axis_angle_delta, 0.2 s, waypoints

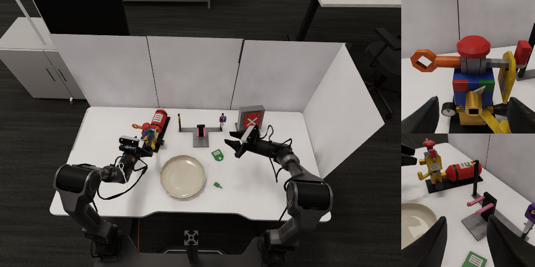R 368 -139 226, 48 81 -33, 86 -51 -1, 36. L 391 238 134, 92 -16 -36, -17 -98 -1, 62. Camera -153 -35 1028, 55 2 -83, 5 -100 1

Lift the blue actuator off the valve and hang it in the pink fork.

right position: 0.0 0.0 0.0; gripper: 3.6
left position: 0.0 0.0 0.0; rotation: -0.78 0.23 0.59 0.1; gripper: 6.2
